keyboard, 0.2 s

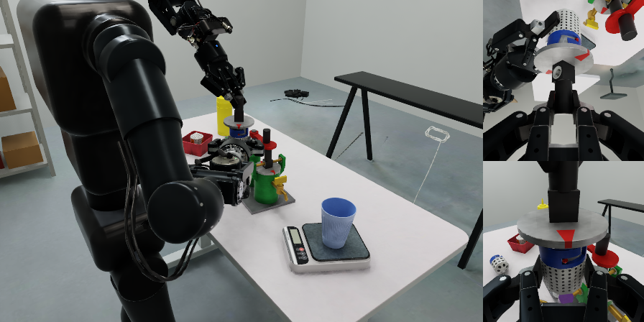R -5 421 892, 9 17 98, 100 0 -9, 51. L -8 313 891, 51 69 -51, 71 1 71, 23. Camera 652, 0 48 88, 100 0 0

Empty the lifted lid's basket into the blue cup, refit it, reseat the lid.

R> r1 x35 L> a1 f1 x23
